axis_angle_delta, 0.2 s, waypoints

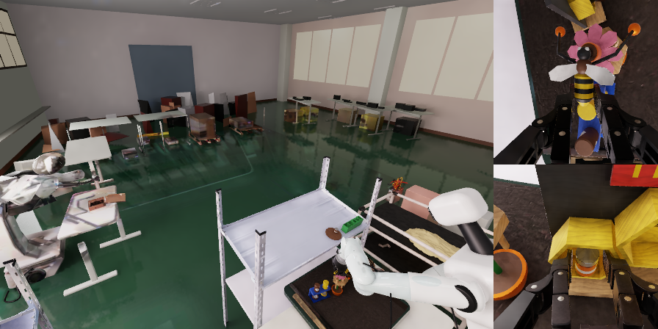R 545 -19 86, 81 27 -52, 31 -95 0, 31. L 523 131 217, 30 -32 -90, -94 9 -34, 19. Camera -117 1122 1421, 79 -45 -42, -49 -87 0

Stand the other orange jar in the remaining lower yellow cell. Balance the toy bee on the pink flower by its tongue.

right position: -1.1 -0.3 0.1; rotation: 0.29 -0.95 0.12 0.3; gripper: 3.0
left position: 0.0 0.1 -0.1; rotation: 0.34 -0.75 0.57 0.1; gripper: 3.3
